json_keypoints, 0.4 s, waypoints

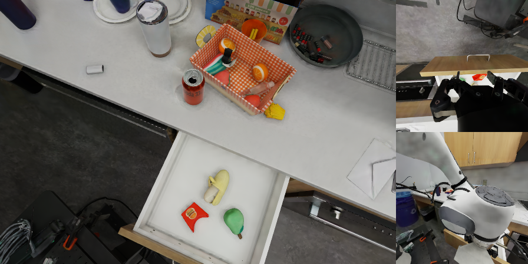R 345 -269 -3, 19 12 -97, -29 96 6, 82. Camera 492 -122 671, 23 18 -96, 64 -77 0
{"arm": {"points": [321.8, -282.9, 114.4, 359.9, -317.6, -5.4, 330.4, -220.3, 0.3]}}

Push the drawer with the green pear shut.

{"arm": {"points": [287.5, -297.4, 58.7, 333.6, -329.1, -59.1, 303.3, -231.6, -52.8]}}
